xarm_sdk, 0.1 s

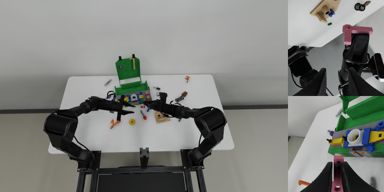R 310 -36 155, 49 77 -41, 38 -61 -70, 11. L 247 49 191, 2 -91 -42, 84 -22 50, 25. Camera -126 -9 991, 50 -1 -87, -2 -100 1
right.set_servo_cartesian([310.2, -35.9, 155.0, -120.2, -36.3, -13.2])
right.set_gripper_position(94)
left.set_servo_cartesian([247.2, 48.8, 191.1, 130.0, 49.1, 33.5])
left.set_gripper_position(210)

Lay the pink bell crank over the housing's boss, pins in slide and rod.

right.set_servo_cartesian([287.6, -26.4, 172.3, -114.1, -33.4, -13.8])
right.set_gripper_position(0)
left.set_gripper_position(206)
